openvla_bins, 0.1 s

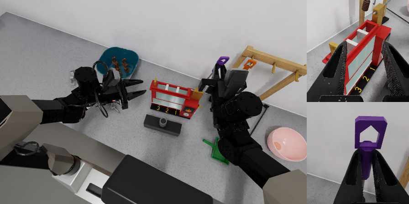R 211 -114 463, 9 -92 38, 100 8 -6, 15. L -44 -55 520, 94 -22 26, 31 86 -40, 40. Camera 727, 0 -42 -91

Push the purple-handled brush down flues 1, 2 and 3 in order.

136 131 129 128 128 133 0 128 128 128 128 128 128 102
